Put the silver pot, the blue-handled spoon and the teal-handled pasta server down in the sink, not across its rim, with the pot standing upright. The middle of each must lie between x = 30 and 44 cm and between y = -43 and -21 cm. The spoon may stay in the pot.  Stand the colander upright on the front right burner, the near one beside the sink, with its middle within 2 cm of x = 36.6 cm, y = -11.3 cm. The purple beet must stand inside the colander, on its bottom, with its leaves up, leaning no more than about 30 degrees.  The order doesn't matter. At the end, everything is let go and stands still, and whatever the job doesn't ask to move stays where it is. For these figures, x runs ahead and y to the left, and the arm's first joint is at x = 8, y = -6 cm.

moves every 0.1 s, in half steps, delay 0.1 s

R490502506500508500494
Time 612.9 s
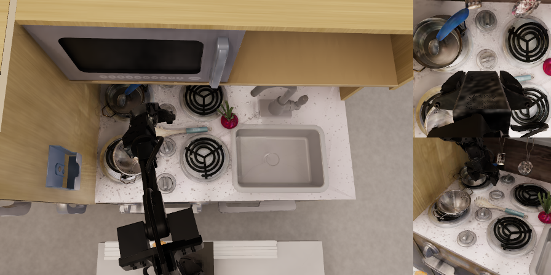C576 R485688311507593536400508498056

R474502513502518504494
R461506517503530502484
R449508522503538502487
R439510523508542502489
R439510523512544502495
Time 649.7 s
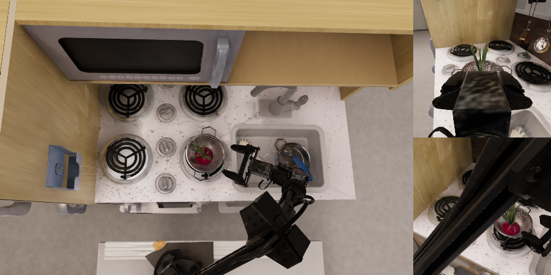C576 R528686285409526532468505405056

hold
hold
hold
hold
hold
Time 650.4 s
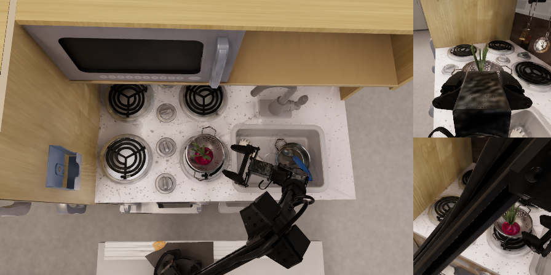C576 R528686285409526532468505405056

done
